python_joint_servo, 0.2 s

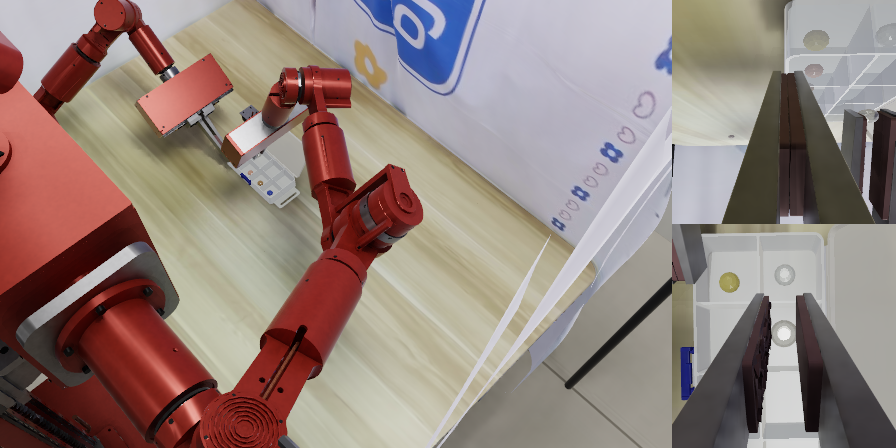R joints -24 112 22 -40 65 71 -35, 396 114 45, 1 41 -91, 100 -1 1, 10. L joints -98 -93 100 -114 -52 102 -120, 353 149 37, 1 -80 -60, 100 0 2, 0. Camera -7 -528 1024, 35 37 -86, 73 -69 0
right.servo_j([-0.423, 1.947, 0.391, -0.697, 1.131, 1.237, -0.618])
right.gripper.move(0.010)
left.servo_j([-1.710, -1.623, 1.746, -1.986, -0.900, 1.773, -2.097])
left.gripper.move(0.000)

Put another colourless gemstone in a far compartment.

right.servo_j([-0.428, 1.946, 0.388, -0.697, 1.128, 1.230, -0.623])
right.gripper.move(0.004)
left.servo_j([-1.712, -1.619, 1.753, -1.985, -0.889, 1.781, -2.106])
